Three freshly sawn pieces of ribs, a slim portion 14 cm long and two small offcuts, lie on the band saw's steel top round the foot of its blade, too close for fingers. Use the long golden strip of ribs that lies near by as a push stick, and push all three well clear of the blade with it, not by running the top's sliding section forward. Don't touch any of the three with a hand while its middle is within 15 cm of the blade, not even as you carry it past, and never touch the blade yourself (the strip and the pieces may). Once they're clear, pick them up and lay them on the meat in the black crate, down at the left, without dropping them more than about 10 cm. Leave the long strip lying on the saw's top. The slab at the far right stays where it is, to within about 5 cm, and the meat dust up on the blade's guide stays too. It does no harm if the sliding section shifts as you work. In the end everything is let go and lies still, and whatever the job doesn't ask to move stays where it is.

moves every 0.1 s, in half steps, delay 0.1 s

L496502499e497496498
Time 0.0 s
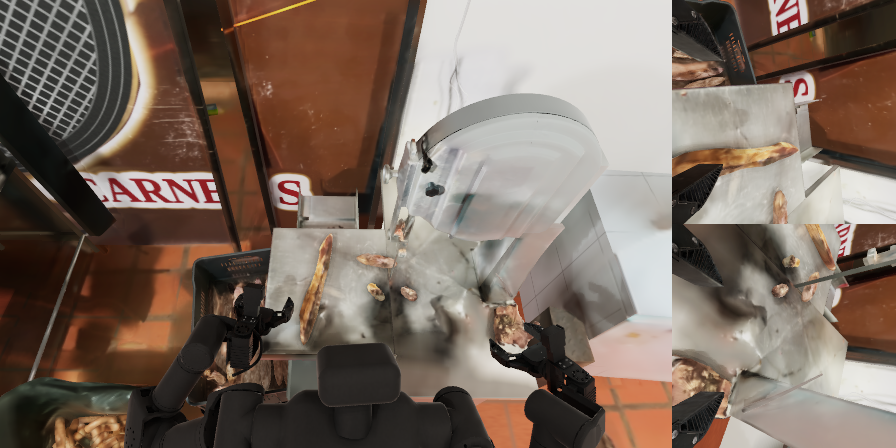C557 R619768342469560574591498540108e608774237 L457770367513559579599501484108e397771276

L487508497494496501500e486484492
L472518493489494504500e473468486
L459524491485492506500e463450479
L450528489481488505500e456434476
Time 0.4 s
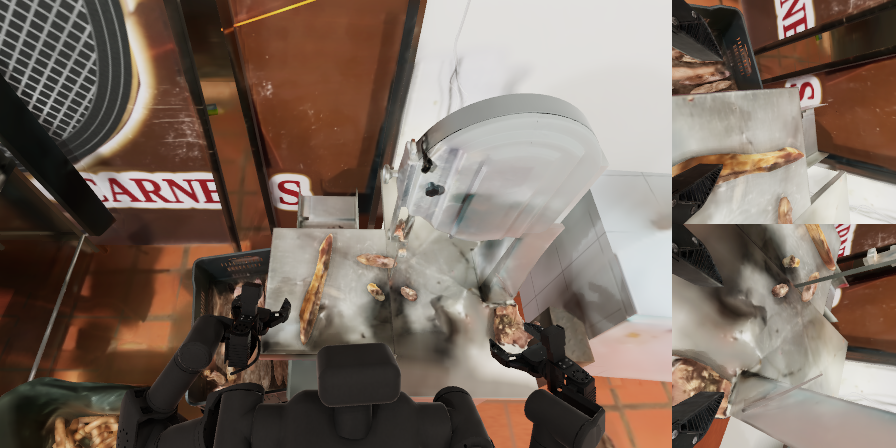C557 R619768342469560574591498540108e608774237 L453772366509564576599502487108e393765274

L446528488479486507500e450416479
L447526489478488508500e450400486
L452522493477490510500e454388500
L462516500479490511500e464380517
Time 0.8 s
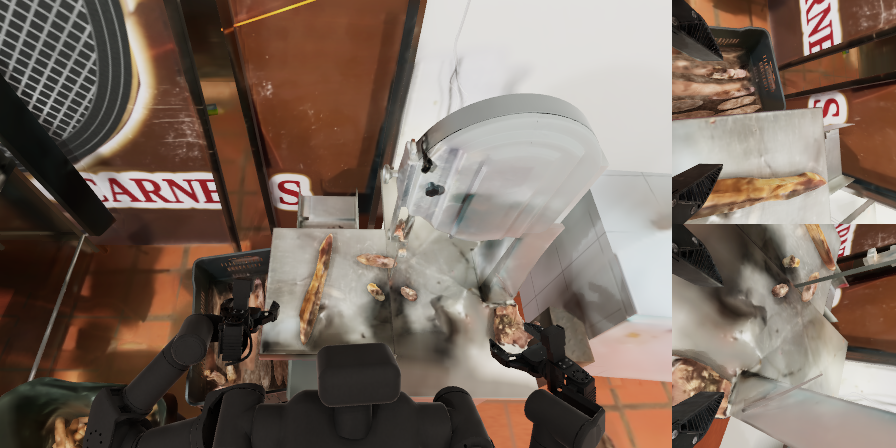C557 R619768342469560574591498540108e608774237 L443777364499575566600505495108e384746273

L479512507481492511500e473376535
L500512513483496509500e485378555
L524514518482500506500e501388574
L547518521484504505500e514402589
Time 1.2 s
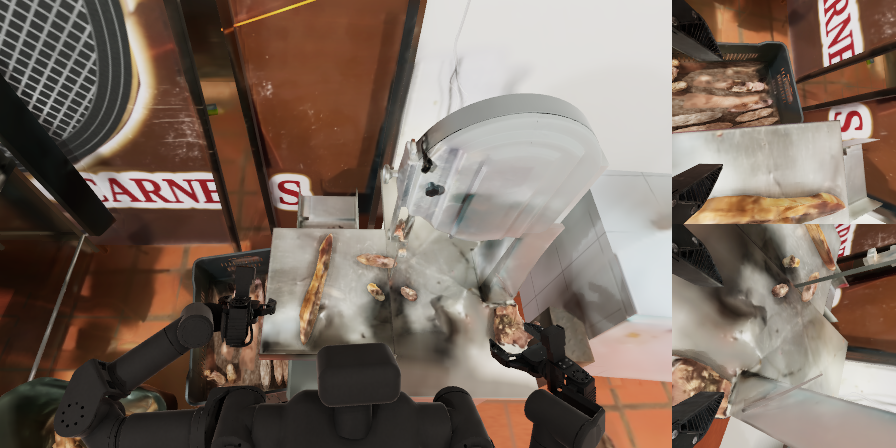C557 R619768342469560574591498540108e608774237 L442779366493583556599510498108e381723283

L567524522486506502500e527416599
L583528517486508499500e538434604
L597532512487510497500e547454605
L608536505488512493500e552470599
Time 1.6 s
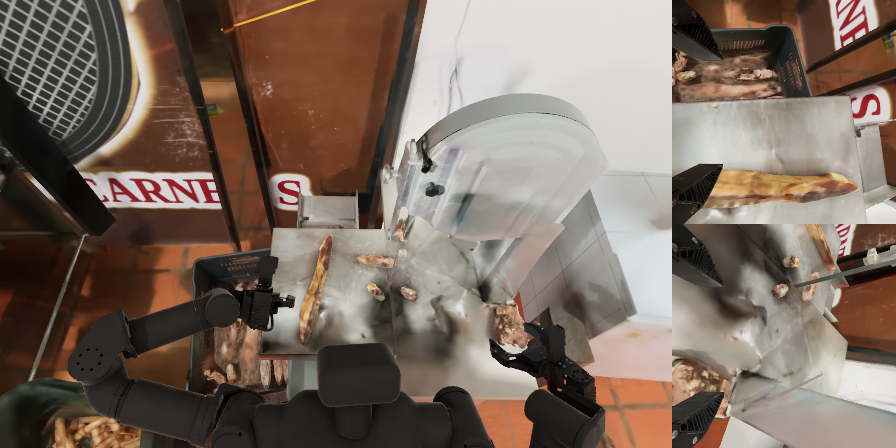C557 R619768342469560574591498540108e608774237 L459784370496588548599509492108e387708302

L608536495489512491500e552484589
L597532489489510491500e549496577
L585528485489508491500e545502563
L564520489492506494500e536504545
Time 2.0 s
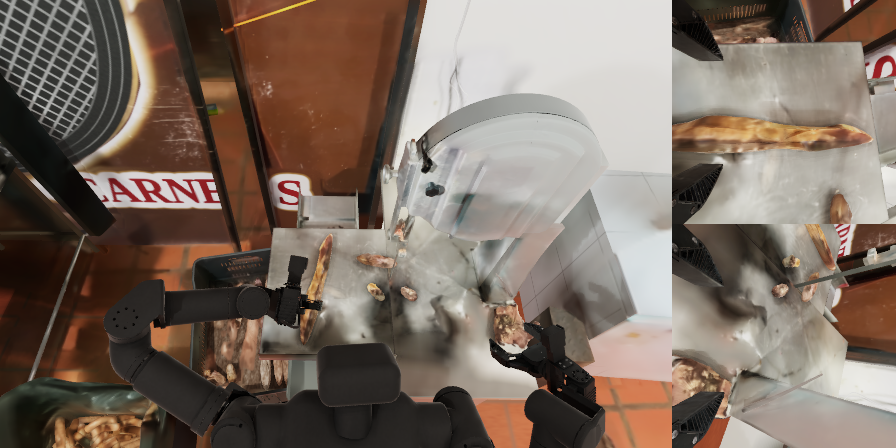C557 R619768342469560574591498540108e608774237 L480790368505591540599502483108e397705318

L539512492495504496500e522504527
L517506498e509504512
L504502501
hold
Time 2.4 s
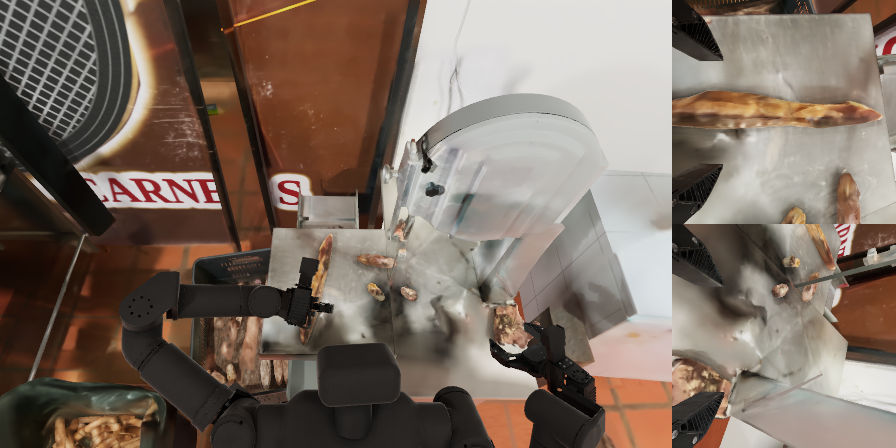C557 R619768342469560574591498540108e608774237 L484792367507592539598500482108e400707322

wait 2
L499528507e504514508
L498582519e511538521
L494602511499502502500e513544525
L492564497e507526513
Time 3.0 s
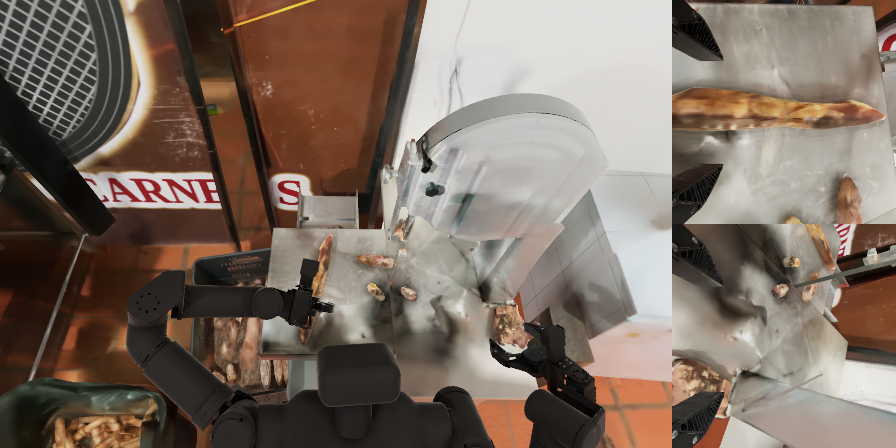C557 R619768342469560574591498540108e608774237 L484803371507591540598500481108e401710324

L496520495
hold
hold
hold
L500500500500500500460
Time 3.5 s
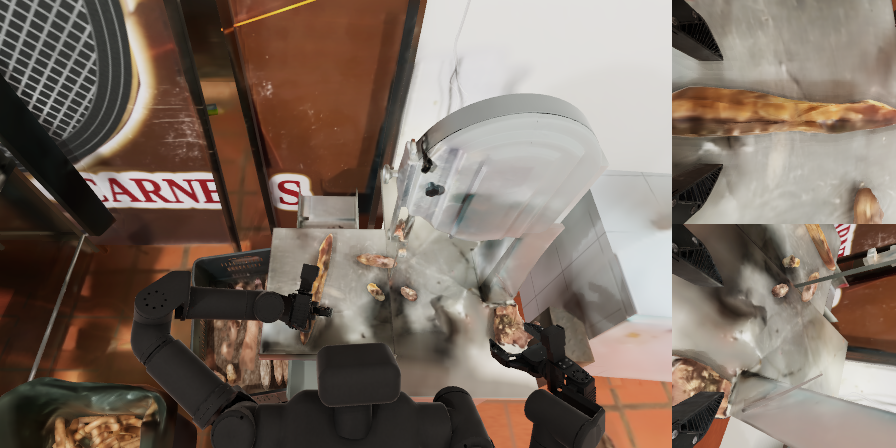C557 R619768342469560574591498540108e608774237 L483806370507592539598500481106e402712326

L500500500500500500460
L500500500500500500460
L500500500500500500460
L500500500500500500460
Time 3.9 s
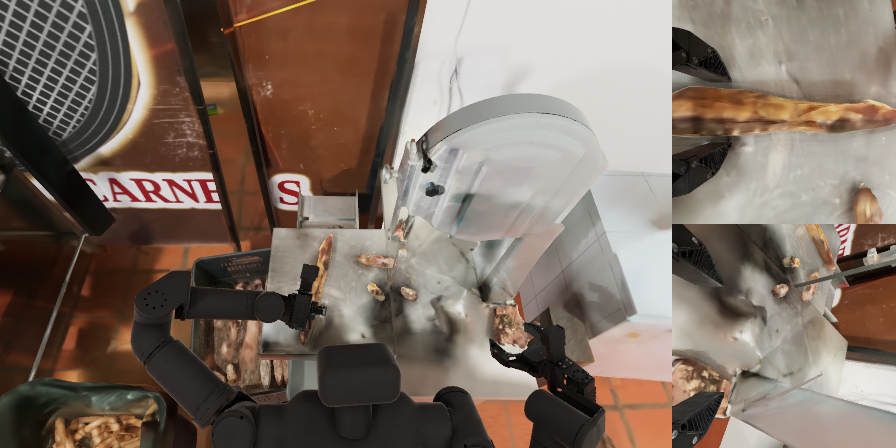C557 R619768342469560574591498540108e608774237 L483806370507592539598500481057e402712326

L500500500500500500460
L500502500500500500460
L500502500500500500460
L500502500500500500460
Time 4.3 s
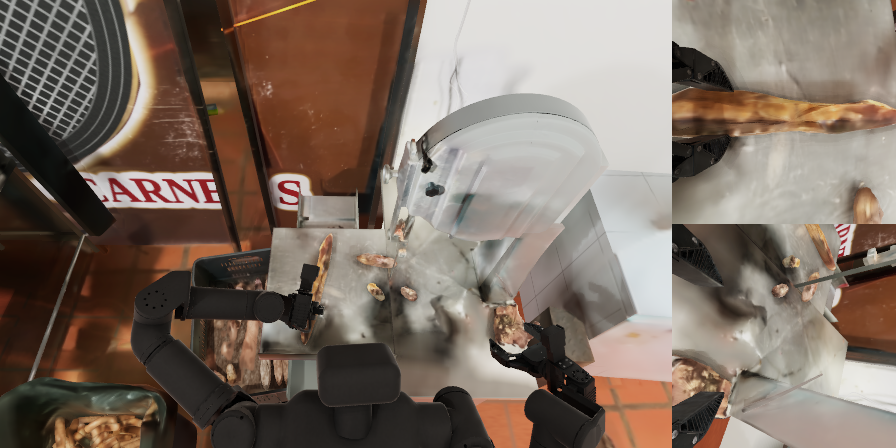C557 R619768342469560574591498540108e608774237 L483806370507592539598501481050e402712325

L500502500500500500460
L492498494498506499490
L484494488496514499490
L475492483496518502490
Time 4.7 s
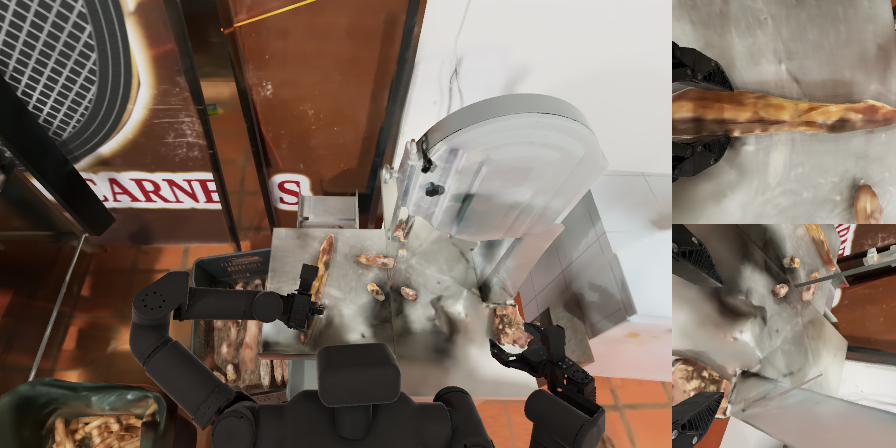C557 R619768342469560574591498540108e608774237 L482805369510592538597499476050e400712324

L474492485496518502490
L477488487496516502490
L477486490498516503490
L479486491499520502490
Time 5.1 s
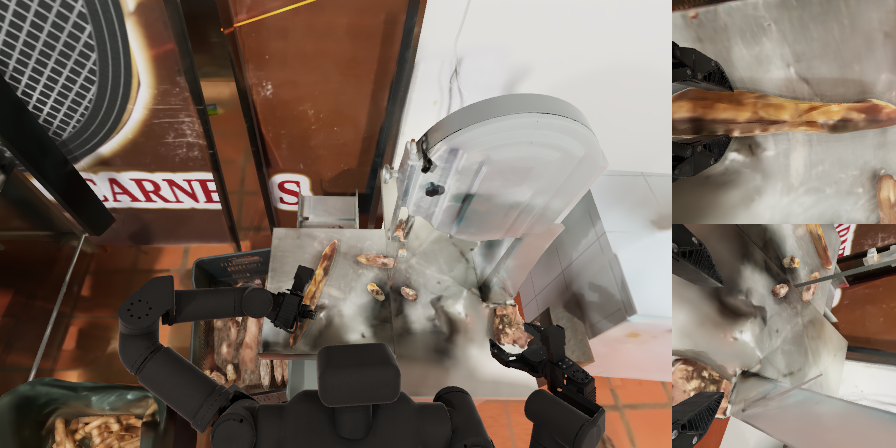C557 R619768342469560574591498540108e608774237 L477804365513594533593500464050e396710319

L478486493499520502490
L477486494498520503490
L477486494498522503490
L486488499500514500490
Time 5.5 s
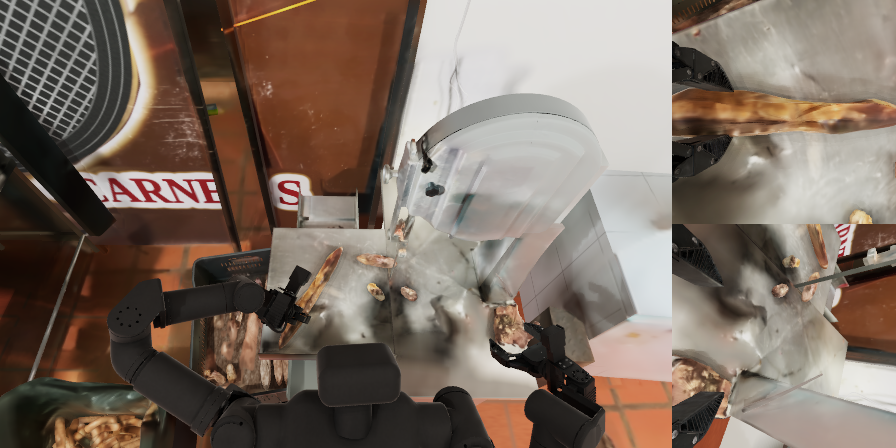C557 R619768342469560574591498540108e608774237 L473803362517595527586500449050e394708315

L487488500500512500490
L484486501500516503490
L484486501500516503490
L487488500500514500490
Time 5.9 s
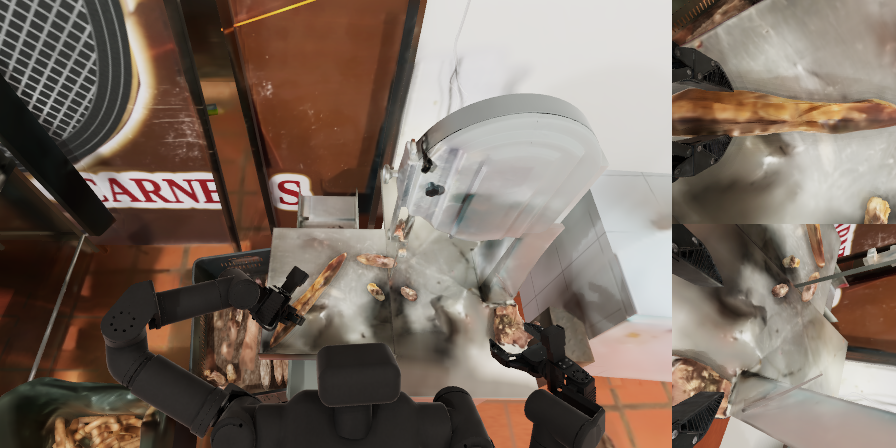C557 R619768342469560574591498540108e608774237 L470802361518595524581500441050e393707313

L487488500500514500490
L489488501502514501490
L490488503502512501490
L490488503502510501490
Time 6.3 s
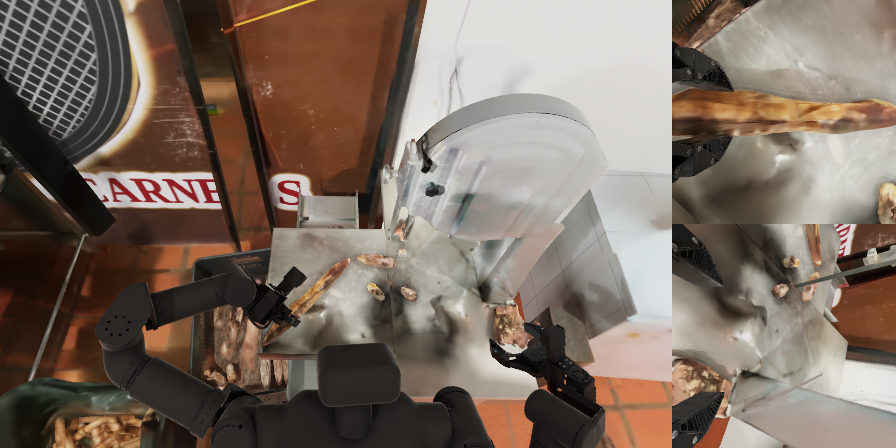C557 R619768342469560574591498540108e608774237 L467801360520596521574500432050e392706311

L490488503502510501490
L493490502500510500490
L493490502500508500490
L493490502502508501490
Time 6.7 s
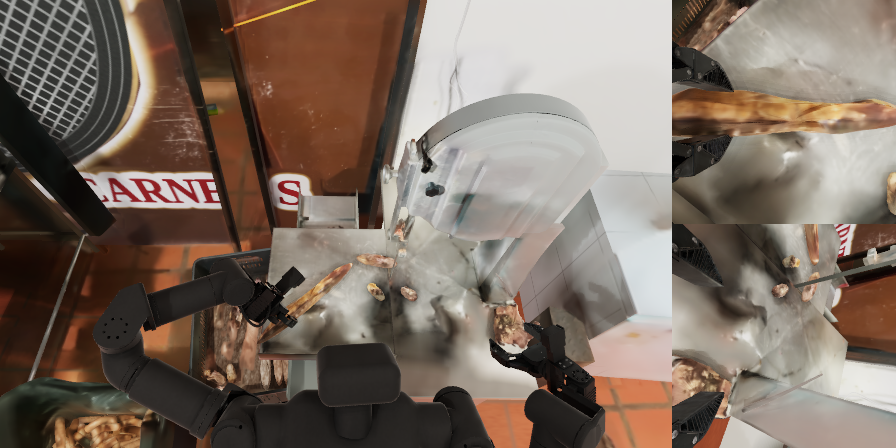C557 R619768342469560574591498540108e608774237 L466800360521596519570499428050e392706311

L495490504502506501490
L498492503502504501490
L496492502502506501490
L496492502502508501490
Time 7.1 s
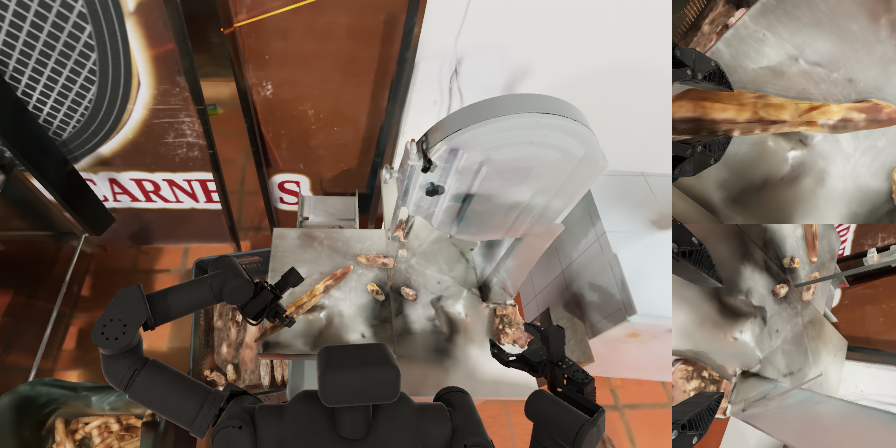C557 R619768342469560574591498540108e608774237 L465799360521596518566500425050e392706310

L494492501500506500490
L494492501500506500490
L494492501502506501490
L496492502502506501490
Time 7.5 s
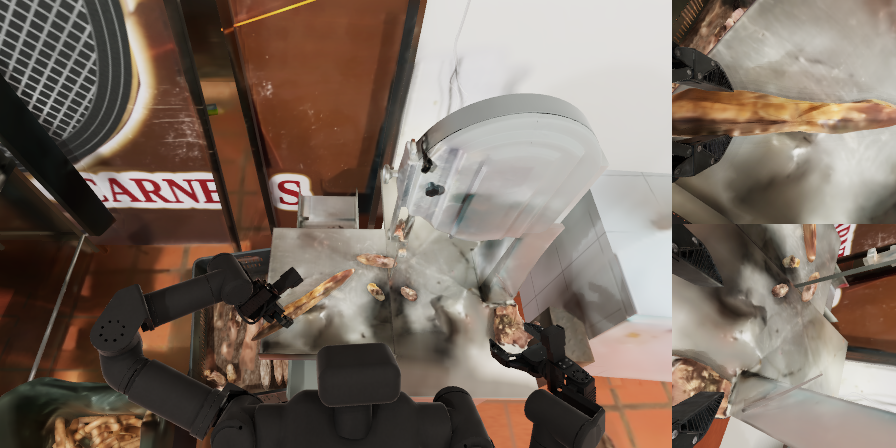C557 R619768342469560574591498540108e608774237 L463799359521596516563500422050e391706310

L496492502502506501490
L494492501500506500490
L496492502500506500490
L499492502
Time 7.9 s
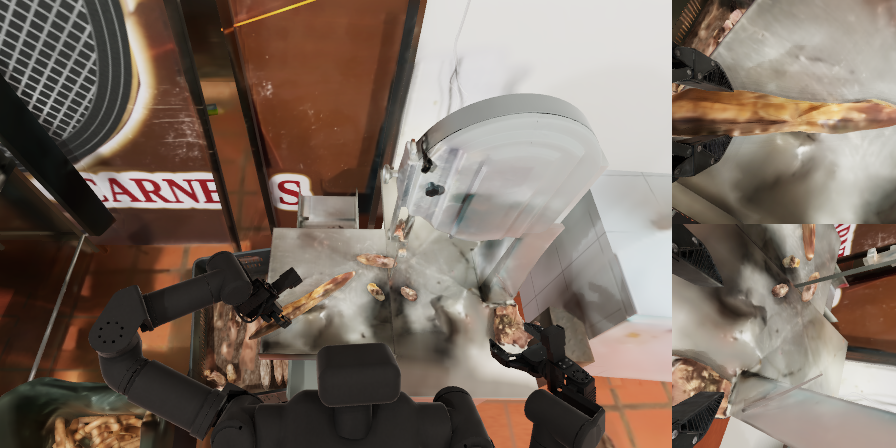C557 R619768342469560574591498540108e608774237 L463798359521597515560499420050e391706309

L500494503
L500494503
L500494503
L500494503
L502496504
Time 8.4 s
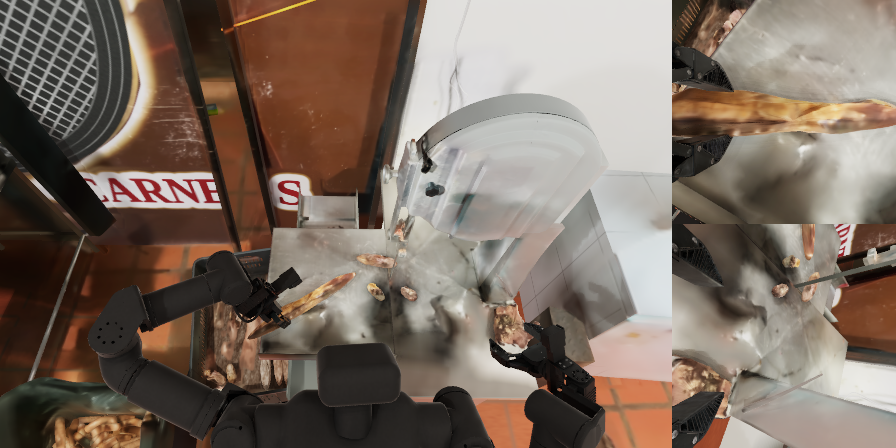C557 R619768342469560574591498540108e608774237 L462798359521597515559499419050e391706309

L500498503
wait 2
L507504511502506497490
L514508518504510495490
L518512519502512497490
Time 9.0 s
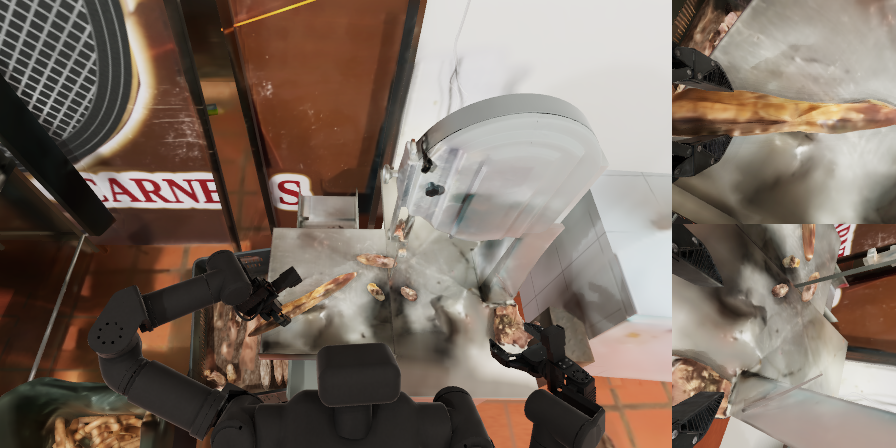C557 R619768342469560574591498540108e608774237 L464798362524596516555500417050e392706310

L516514518502512497490
L516514518501512496490
L516516515501512496490
L518516516501512496490
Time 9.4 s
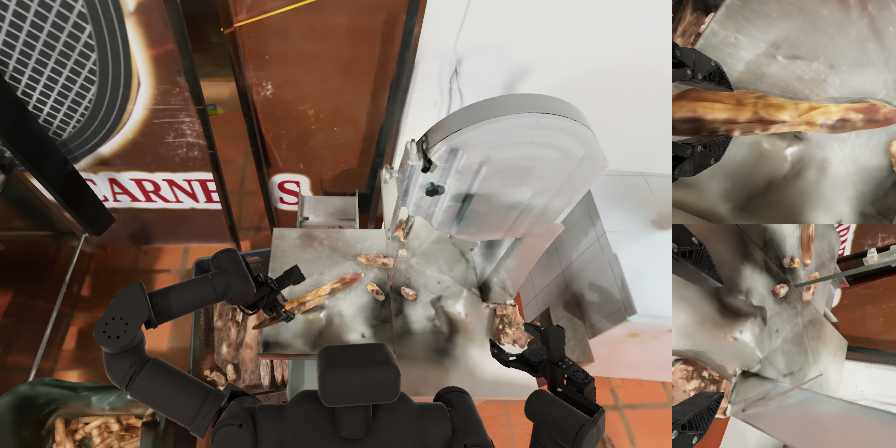C557 R619768342469560574591498540108e608774237 L467800366527595516549501413050e393707312

L518516516501512496490
L519514515501512496490
L521514509501512496490
L525512504500508497490
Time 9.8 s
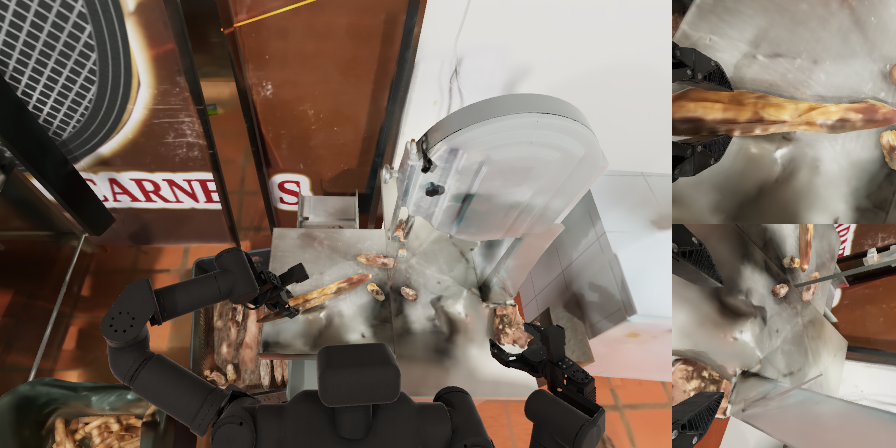C557 R619768342469560574591498540108e608774237 L471802370532593515540501408050e395708316

L527510501498506499490
L528506497498506499490
L529504495
L529502495499504502490
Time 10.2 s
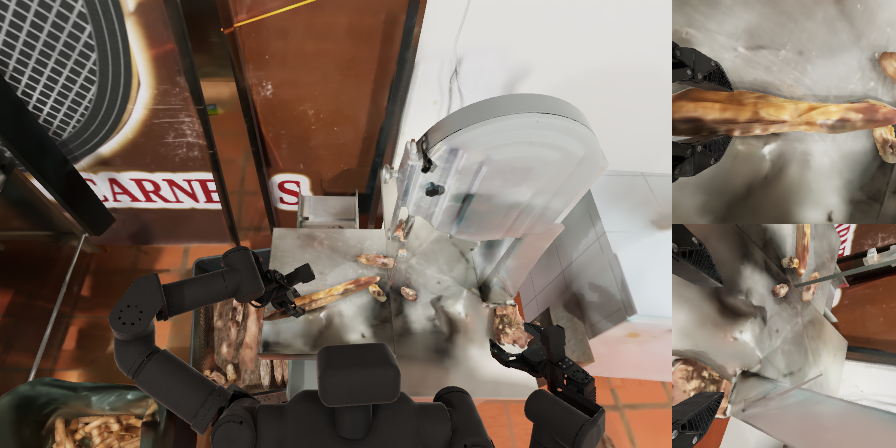C557 R619768342469560574591498540108e608774237 L476803370533593514538501407050e397707319

L531502496499506502490
L529504495
L529504495498504499490
L529504495
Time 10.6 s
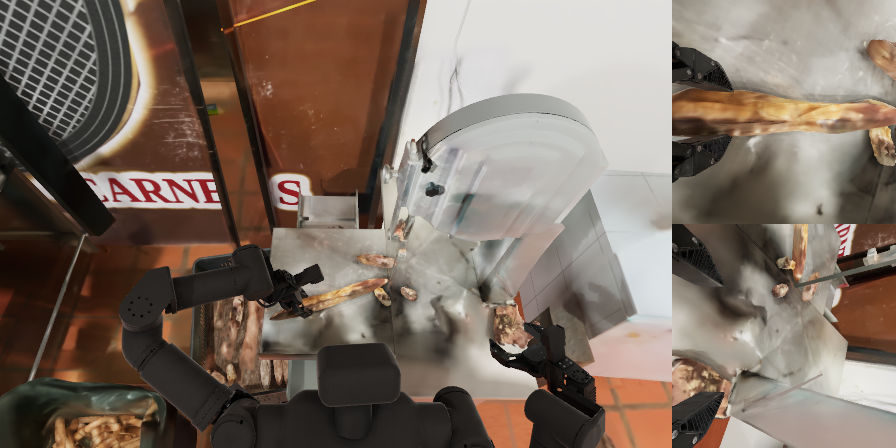C557 R619768342469560574591498540108e608774237 L482803370533593513535501406050e401706323

L529502495500504500490
L530502498500506500490
L531504496
L531504499497504500490
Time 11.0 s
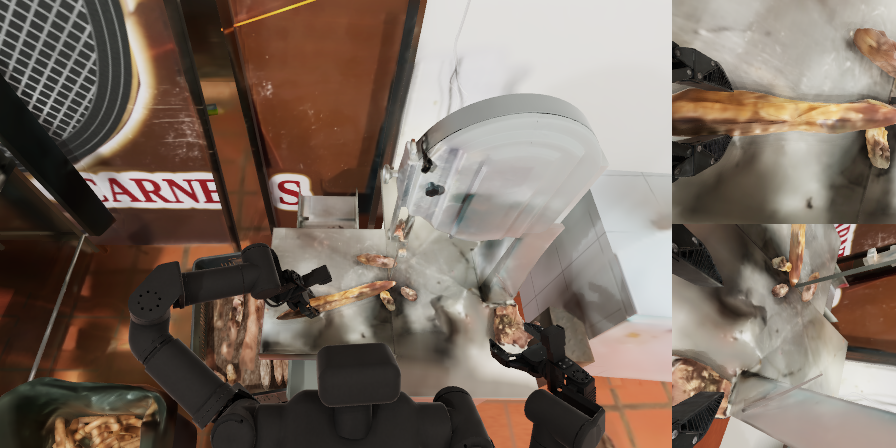C557 R619768342469560574591498540108e608774237 L489803370534593512532501405050e405705327

L529504502
L529502505500504500490
L528502507
L527502508500504500490
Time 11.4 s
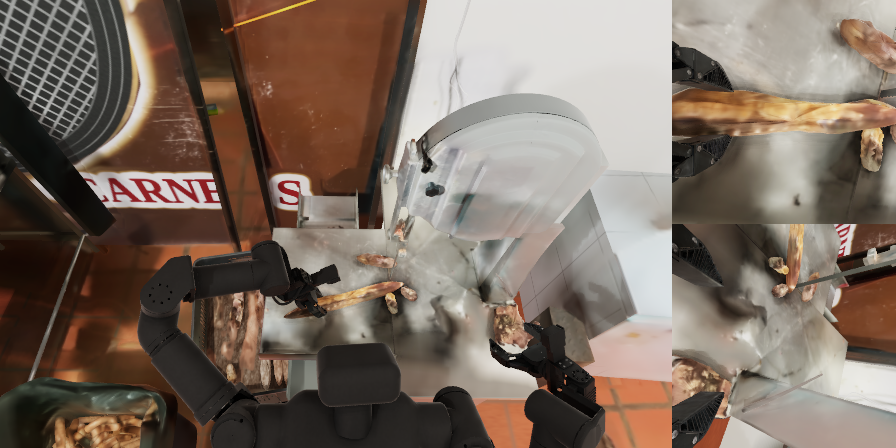C557 R619768342469560574591498540108e608774237 L493803371534593512530501405050e409705330

L528504509498504499490
L528504509498504499490
L528502509500504500490
L527502508500504500490
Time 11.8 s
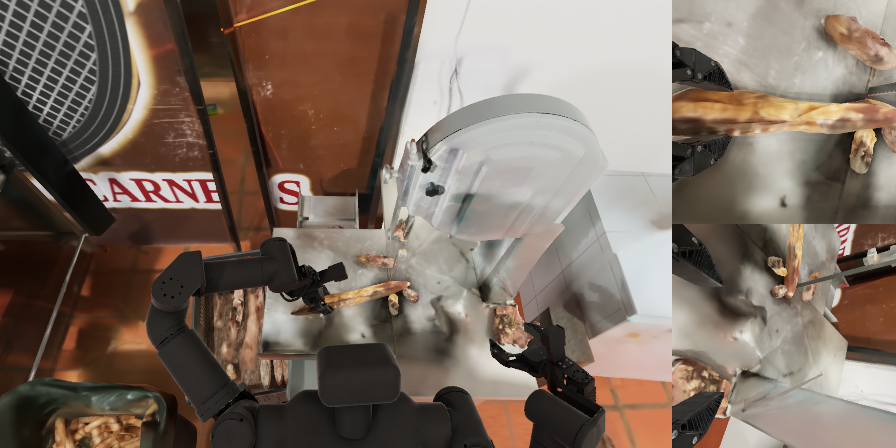C557 R619768342469560574591498540108e608774237 L499803373534593511527501404050e414705334

L528502507498504499490
L528504507497504500490
L528502509500504500490
L528502509500510500490
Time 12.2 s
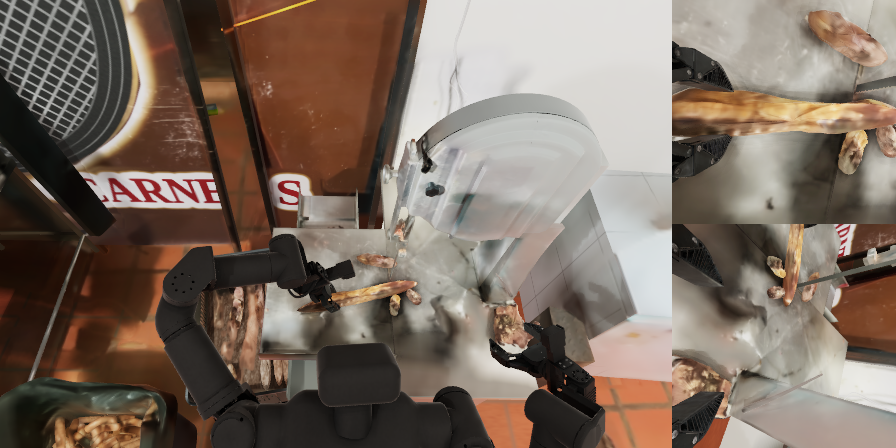C557 R619768342469560574591498540108e608774237 L505803375535593509524501403050e420704337

L528502509500514500490
L525504507500520500490
L521504506497526500490
L513506500497526500490
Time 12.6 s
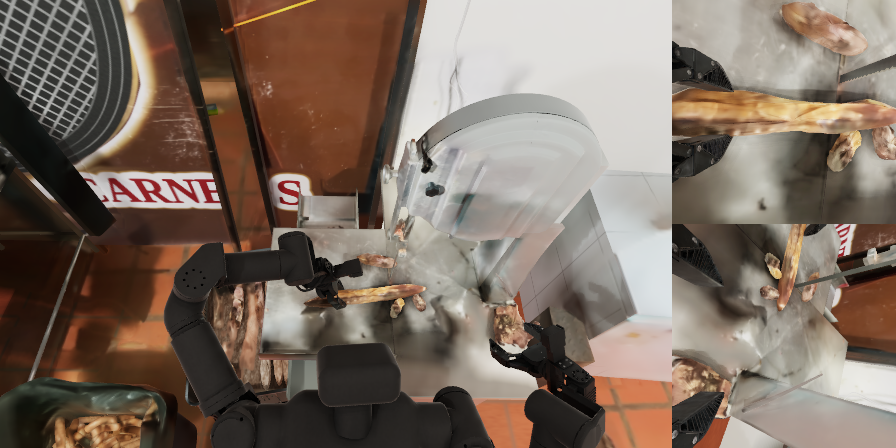C557 R619768342469560574591498540108e608774237 L509803377536593504510501401050e423704339

L508504499500526500490
L501504486500524500490
L498502476499522502490
L495504468499518502490
